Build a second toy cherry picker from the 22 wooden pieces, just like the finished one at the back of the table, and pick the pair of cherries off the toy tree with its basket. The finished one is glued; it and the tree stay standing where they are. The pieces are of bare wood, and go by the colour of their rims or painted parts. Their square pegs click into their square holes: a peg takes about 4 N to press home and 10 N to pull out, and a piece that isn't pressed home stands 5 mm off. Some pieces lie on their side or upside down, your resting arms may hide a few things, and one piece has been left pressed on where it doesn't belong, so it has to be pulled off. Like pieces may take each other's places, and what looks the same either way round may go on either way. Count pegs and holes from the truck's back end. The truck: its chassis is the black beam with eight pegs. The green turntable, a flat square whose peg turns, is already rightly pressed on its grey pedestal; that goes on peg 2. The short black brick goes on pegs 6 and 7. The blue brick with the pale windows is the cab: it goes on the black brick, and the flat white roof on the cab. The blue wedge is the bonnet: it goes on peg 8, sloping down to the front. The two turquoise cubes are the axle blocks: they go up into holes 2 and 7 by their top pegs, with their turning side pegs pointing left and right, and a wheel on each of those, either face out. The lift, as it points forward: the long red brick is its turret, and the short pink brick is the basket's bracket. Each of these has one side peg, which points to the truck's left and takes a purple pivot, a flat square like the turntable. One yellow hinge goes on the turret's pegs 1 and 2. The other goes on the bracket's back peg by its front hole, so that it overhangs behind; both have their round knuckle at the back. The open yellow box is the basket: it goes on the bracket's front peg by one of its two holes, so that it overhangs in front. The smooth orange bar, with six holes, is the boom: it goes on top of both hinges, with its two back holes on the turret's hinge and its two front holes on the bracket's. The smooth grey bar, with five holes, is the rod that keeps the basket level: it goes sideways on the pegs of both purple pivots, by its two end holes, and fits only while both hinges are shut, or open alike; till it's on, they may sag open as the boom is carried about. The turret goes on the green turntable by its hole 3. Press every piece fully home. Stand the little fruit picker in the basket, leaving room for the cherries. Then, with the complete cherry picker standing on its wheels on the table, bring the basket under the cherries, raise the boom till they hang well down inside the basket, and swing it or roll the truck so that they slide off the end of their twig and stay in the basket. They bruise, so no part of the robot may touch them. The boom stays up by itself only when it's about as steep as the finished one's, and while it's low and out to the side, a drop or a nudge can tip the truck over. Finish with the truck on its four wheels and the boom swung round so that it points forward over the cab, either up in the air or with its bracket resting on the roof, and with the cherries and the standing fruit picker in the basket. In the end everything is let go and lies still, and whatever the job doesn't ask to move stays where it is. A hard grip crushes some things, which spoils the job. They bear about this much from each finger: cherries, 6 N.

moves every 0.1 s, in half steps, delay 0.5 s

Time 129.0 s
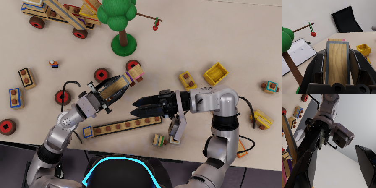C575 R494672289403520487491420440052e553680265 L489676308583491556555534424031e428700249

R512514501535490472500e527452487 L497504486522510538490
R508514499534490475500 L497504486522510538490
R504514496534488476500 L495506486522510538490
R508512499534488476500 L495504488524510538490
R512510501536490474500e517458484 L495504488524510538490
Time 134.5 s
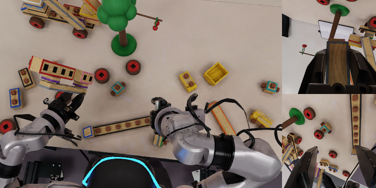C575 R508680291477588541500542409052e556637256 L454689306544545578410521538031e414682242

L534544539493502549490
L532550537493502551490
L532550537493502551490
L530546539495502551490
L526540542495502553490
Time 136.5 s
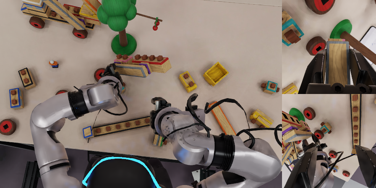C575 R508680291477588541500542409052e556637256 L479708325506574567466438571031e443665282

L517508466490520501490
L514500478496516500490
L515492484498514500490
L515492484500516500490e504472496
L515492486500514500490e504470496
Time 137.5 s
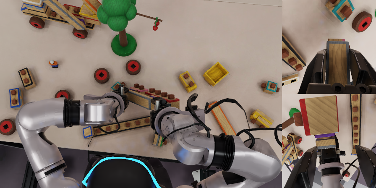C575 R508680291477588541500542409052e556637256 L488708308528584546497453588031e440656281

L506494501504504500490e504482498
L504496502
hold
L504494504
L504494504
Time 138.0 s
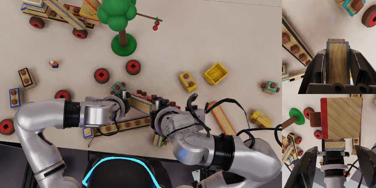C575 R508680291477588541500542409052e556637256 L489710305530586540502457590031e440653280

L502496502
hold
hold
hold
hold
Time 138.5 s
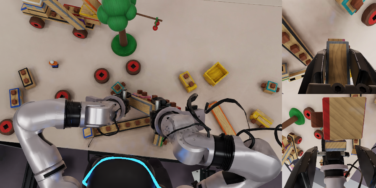C575 R508680291477588541500542409052e556637256 L489709305530586541503456590031e440652280

R496506504502504500500
R491512509504508500500
R491518509502508498500
R495518509
R499518508
R499516506
R497514506e498494498
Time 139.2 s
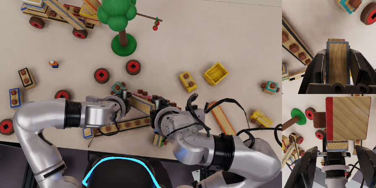C575 R508680292478587544498544410052e556637257 L489709305530586541503456590031e440652280

R497514506e498494498
R498512504
R500512502
R500508502
R500508500500500500460
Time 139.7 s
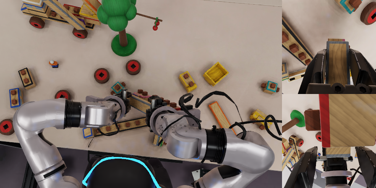C575 R506683293480588544497544410052e554638260 L489709305530586541503456590031e440651280

R500506500500500500460
R500504498500500500461
R500502500500500500469
R500502500500500500469
R500502500500500500469
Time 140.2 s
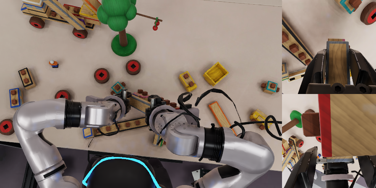C575 R506685294479587544497544410039e553637260 L489709305530586541503456590031e440651280

hold
hold
hold
hold
L502500500500500498518
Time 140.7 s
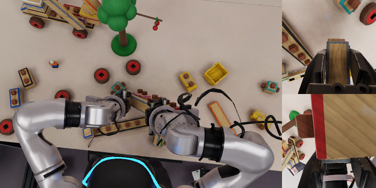C575 R506685293479588543496544410031e553637260 L489709305530586542503455589031e440651280

L502500500500500498518
L502500500500500500516
L494502501
L494502501
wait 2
L496492496
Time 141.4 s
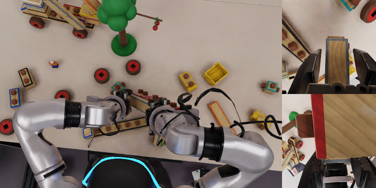C575 R506686293480588543496543410031e553638260 L490709305532585542503455589048e440651280

L491482491
L486464481
L481452474
R514494519493510509490 L484466478489494487477
R528488537486520520490 L488486485479488476477
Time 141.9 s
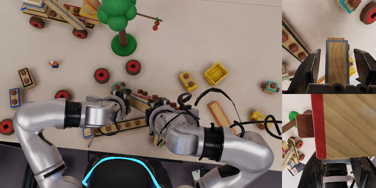C575 R506686293479588543496543410031e554638260 L489709305530585542503455589048e439651279

R542480558485530528490 L495498492475484466487
R544478560485532528490 L500498496474484464500
R542480558483532528490 L498496498474482464500
R542482558483530528490 L500496500474482464500
R537482549481528530490e500494496 L500496498474482464500
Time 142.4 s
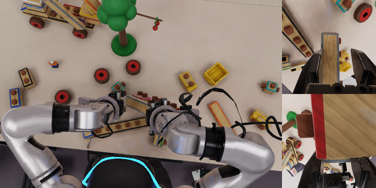C575 R508685295477589539490538408031e555638259 L485701302534585541496458591027e434647275

R532482541481524532490e498492496 L500494500474482462500
R519488524478520536490 L498494500476480462500
R505494510474514541490 L498494500476480462500
R496490504476510543490 L500492498474482462500
R492488503478508544490 L500492500474482462500
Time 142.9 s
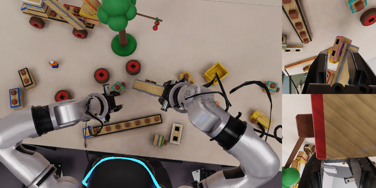C575 R516682306466588533463520409031e558641257 L484701302550581531474479594026e426651270

R490486501478508544490 L500492500474480462500
R488484499480506544490 L498492500476480462500
R488482499480506544490 L498492500476480462500
R486480499480506544490e501508506 L496492500474480462500
R486480501481506546490e499508506 L496492500474480462500
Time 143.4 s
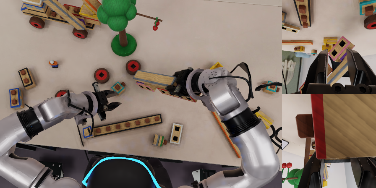C575 R519680310447581524450493414031e558642257 L482700302565571527457505590026e421654265

R490482499479508546490 L496492500474480462500
R490482501479508546490 L496494500474480460500
R490482499476508545490 L494494503472480461500
R490480499479508546490 L492494503474478460500
R490480499479508546490 L492492503474478462500
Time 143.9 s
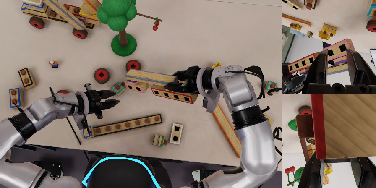C575 R517679310427566517450465421031e559645259 L481699302578557527449533579026e418656261

R486478499477508547490 L492492503474478462500
R482476500476508545490 L492492503474478462500
R480478498474510545490 L490494503472478463500
R480480498474510543490 L490494503472478463500
R478480498474512543490 L490494503472478461500
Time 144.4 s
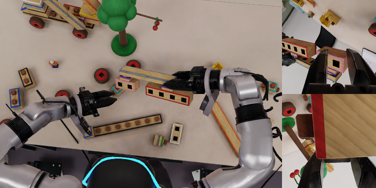C575 R516678310411544514459438433031e559649260 L480698303586540531450560563026e416658258

R476478496474510543490 L488494503474478462500
R476478496472510545490 L488494503474476462500
R478478496472510543490 L488496503474476462500
R478478496472510543490 L490496503472478461500
R478478496474512543490 L490496503472478463500
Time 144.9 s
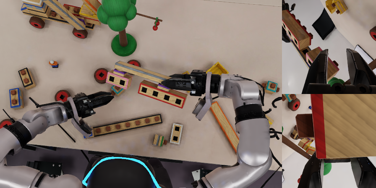C575 R513677310404521516474417450031e560654261 L478696303589523538461582542026e415660257

R480476500474512545490 L490496501472478463500
R482476500474514545490 L490498501472478463500
R482476500474512545490 L510498517474480464500
R482480500472512543490 L529498531475482466500
R484482502472512543490 L525500526484488478500
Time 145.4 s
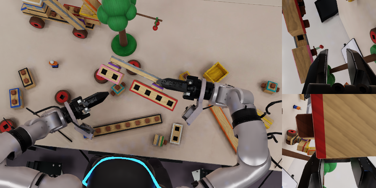C575 R509677309403500522493404472031e561658260 L476695305586508551479595522026e415662256

R484484500470512543490 L508500515491492491500
R484484500470512543490e507526489 L496502504498494498500
R484486500470512541490e505526489
R482484500470510541490
R482482500472508541490 L502502496
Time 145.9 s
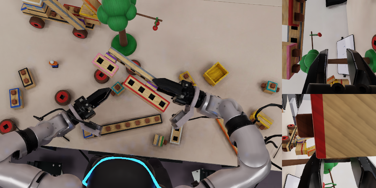C575 R505675309408480534518402490031e563662258 L479694309579497561501600503026e416665258

R484498500468504539490
R486508497464502538490
R488516497461500536490
R490520497461498534490
R488522497461496534490
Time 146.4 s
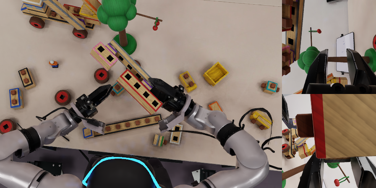C575 R501675308419466548543410509031e563667257 L479694309578497563501600503026e416666259

R487522495461494534490
R487524495459494534490
R487524495459494532490
R488526497459496532490
R487526495461496532490e489534493
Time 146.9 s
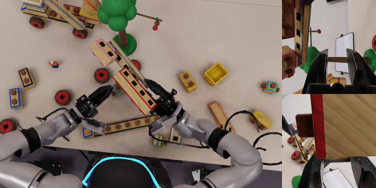C575 R498680308427463558561427531031e561673258 L479694309578497563502600503026e416666259

R487526495461494534490e489536493
R488520497461494534490
R488512499465496534490
R490514497469496529490
R489514493472496525490
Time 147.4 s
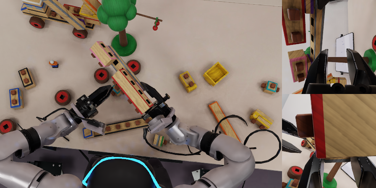C575 R494687307432468566572453551031e559678259 L479694309578497563502600503026e416666259

R495506494484496518490
R495506494485498516490
R493506495484496518490
R491510495480496520490
R493510495480496520490
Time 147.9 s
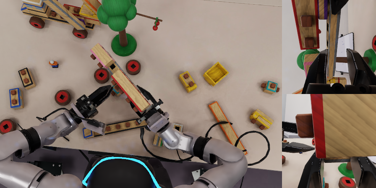C575 R492692307436472572577481561031e557684258 L479694309578497563502600503026e416666259

R495504494485498516490
R497498494491498511490
R497494494497498508490
R495492492499498508490
R497492492499498506490
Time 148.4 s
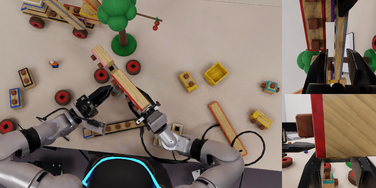C575 R491695307437475574577495563031e555686258 L479694309578497563502600503026e416666259

R499492494499498506490
R499492494
R498496496
hold
hold
